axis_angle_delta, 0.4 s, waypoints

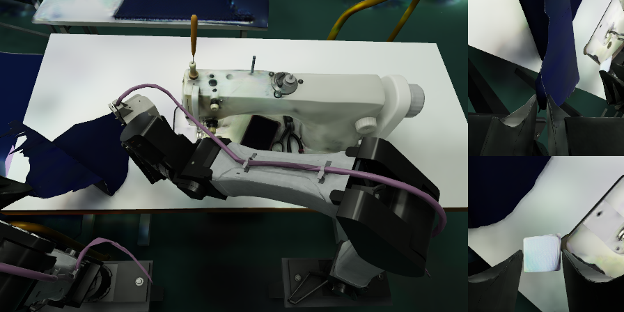R 242 138 107, 57 50 -65, 67 -75 1, 43. L 154 365 155, 59 -31 -75, 45 -64 62, 10. Camera -41 9 712, 43 -6 -90, -2 -100 5

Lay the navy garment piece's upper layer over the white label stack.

right position: 1.4 1.3 -0.2; rotation: -0.14 0.20 0.97 2.2; gripper: 0.0
left position: 0.3 1.4 0.3; rotation: 0.15 -0.08 -0.99 4.6; gripper: 0.0
